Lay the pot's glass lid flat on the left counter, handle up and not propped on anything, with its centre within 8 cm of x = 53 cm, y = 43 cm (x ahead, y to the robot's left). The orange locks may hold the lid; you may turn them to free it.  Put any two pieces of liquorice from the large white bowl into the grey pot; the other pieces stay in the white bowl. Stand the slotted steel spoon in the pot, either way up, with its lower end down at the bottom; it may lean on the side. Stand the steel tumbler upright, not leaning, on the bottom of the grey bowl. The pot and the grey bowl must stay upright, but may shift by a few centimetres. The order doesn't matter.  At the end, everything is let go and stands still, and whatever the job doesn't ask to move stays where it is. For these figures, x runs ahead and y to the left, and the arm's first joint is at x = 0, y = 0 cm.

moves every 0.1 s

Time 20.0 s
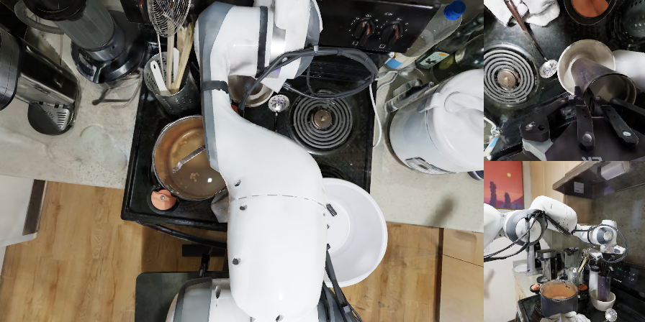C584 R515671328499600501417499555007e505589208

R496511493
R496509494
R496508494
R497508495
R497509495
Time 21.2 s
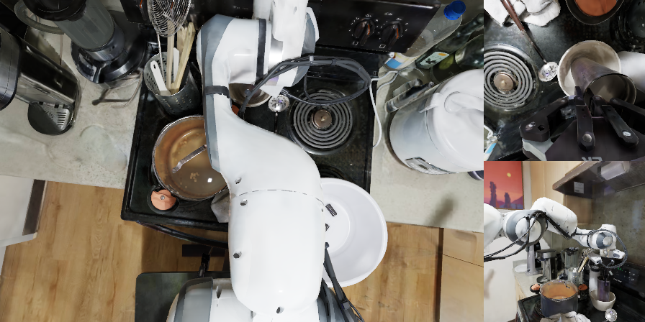C584 R515676327499600501417498555007e506589208

R497503496
R497503496
R497503496
R497503496
R497503496
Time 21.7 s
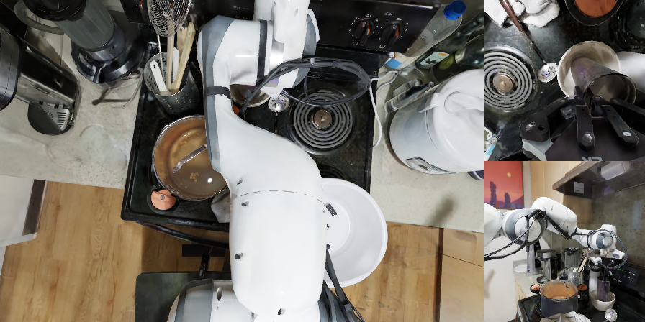C584 R515677326498600501417498556007e506588207

R497503497
R498503498
R499503498
R499503499
R499503499
R500503499499499500538
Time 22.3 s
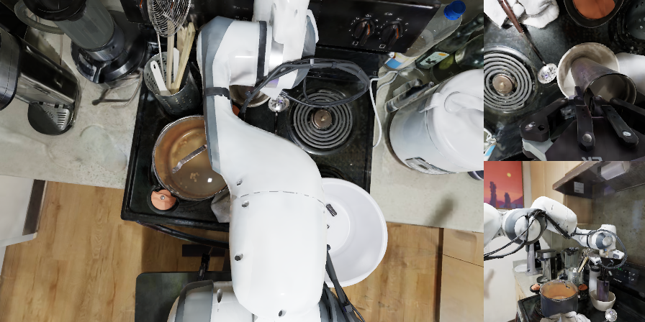C584 R514677326498600501417497556008e506588207

R500502499499499500538
R500502499499499500535
R501498503501500500527
R503495504501500499519
R503495505501500499510
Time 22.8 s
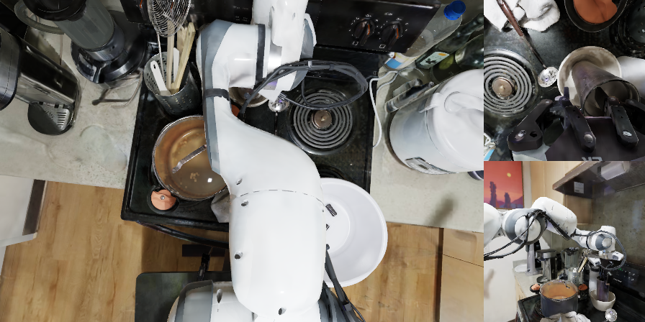C584 R514678325497600500417498555044e506588207

R503495505
R502495504
R502497503
R502499501
hold
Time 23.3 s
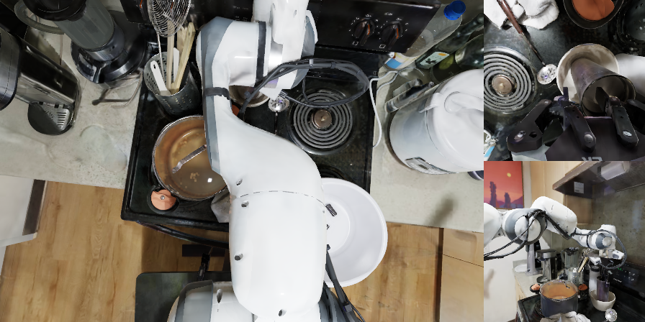C584 R514677326497600501417497555045e506588207

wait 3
R501487500500501500500
R501472500499503500500
R498450496499506500500
R495433492499510499500
R484444480500511499500
R474461469499511500500
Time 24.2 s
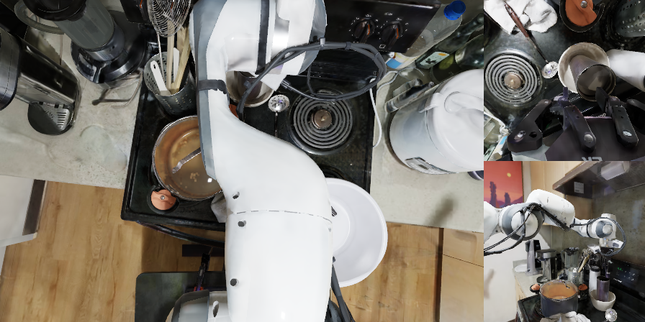C584 R514660325498600501420498560045e505584204

R467481459499510500500
R473495461498508500500
R473502458499508500500
R473505456500508500500
R470506451500509501500
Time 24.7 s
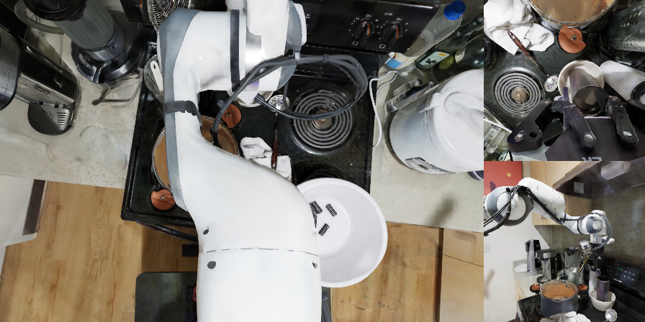C584 R504658315500600499425500566045e501573196

R474504457501508501500
R472503455501508501500
R471502453501508501500
R467503450501509501500
R472502457501508502500
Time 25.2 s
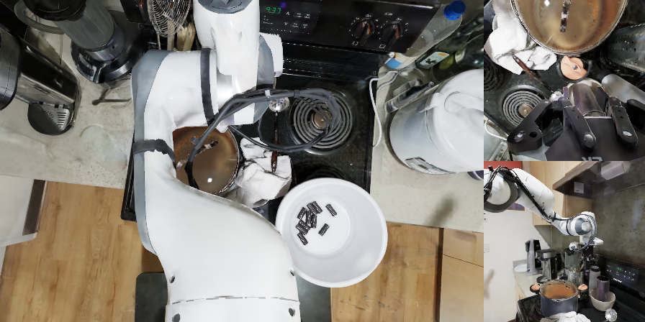C584 R495660303501600498429502571045e498565187

R471502456502508502500
R471503455502508502500
R468504452502509501500
R473503459502508501500
R471502458502508501500
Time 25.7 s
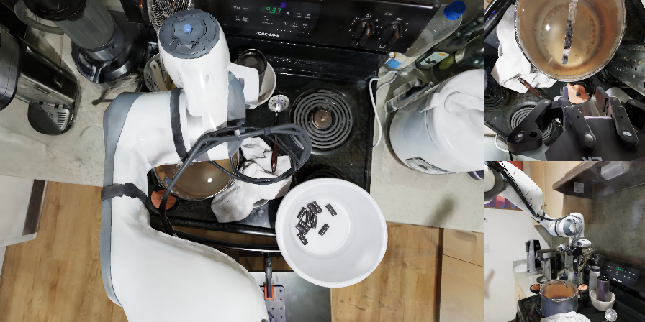C584 R485661291501600498434502575045e495558178

R471502456502508502500
R469503453502509502500
R474502460502508502500
R476508462502508501500
R479512466502507501500
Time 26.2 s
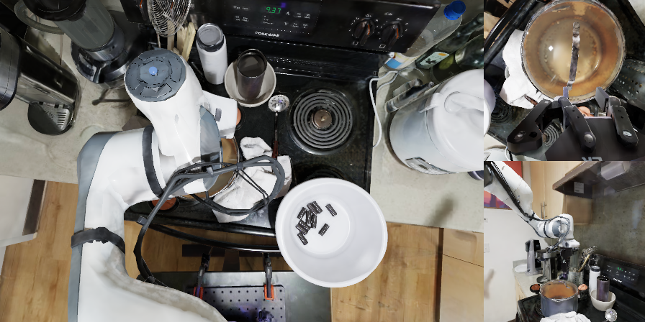C584 R476663280501600498438502578045e493554170

R480515468502507502500
R482515471502507502500
R486511476502506502500
R490510483502505502500
R493509488502504502500
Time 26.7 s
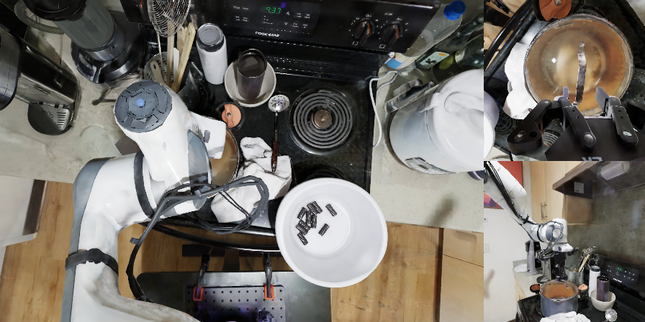C584 R472668273501600498440503580045e492553167

R495509491502504502500
R495510493502504502500
R495510494502504502500
R495511495502504502500
R495511495501503502500
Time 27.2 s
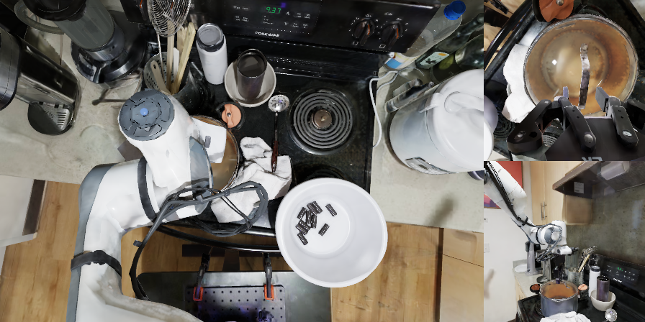C584 R472671272501600498441502581045e492553166

R495509496501503502500
R495507497501503501500
R495505498502503501500
R495504498502503501500
R495504498502503501500
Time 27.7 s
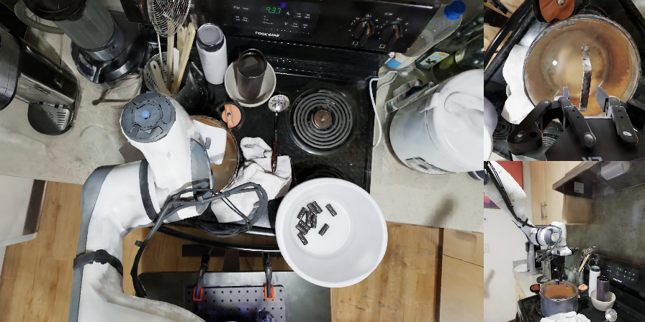C584 R472673272501600498441502581045e492553167

R495504498501503501500
R496503497501503501500
R497501498
R498500499
hold
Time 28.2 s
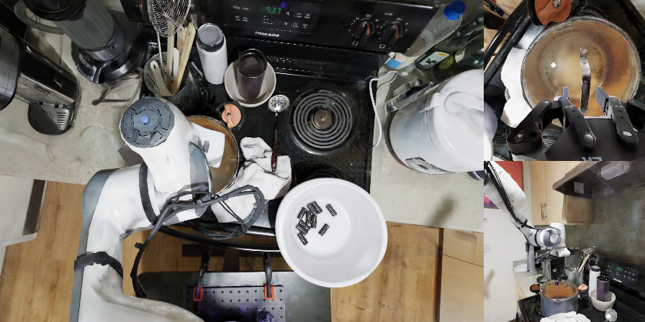C584 R471674271500600499443501582045e491553167

R500498499
R500498499
R500498499
R501498499
R501498499
R501498499
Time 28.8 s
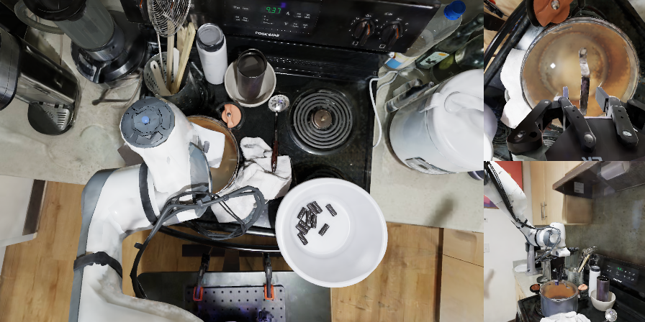C584 R471674271500600500444500583045e491553167

hold
hold
hold
hold
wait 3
R500500500500499500460
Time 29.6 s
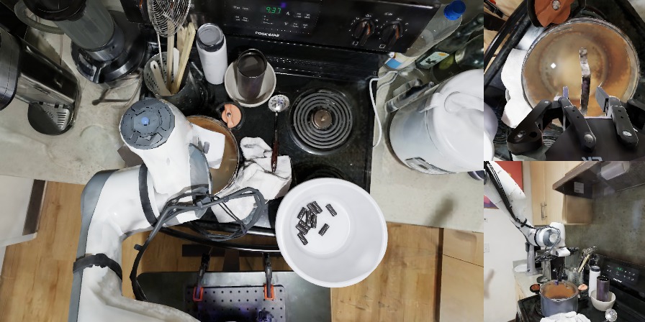C584 R471673271500600500444500583043e491553166

R500500500500499500460
R500500500500499500460
R500500500500499500467
R501500500500500500476
R501500500499500500485
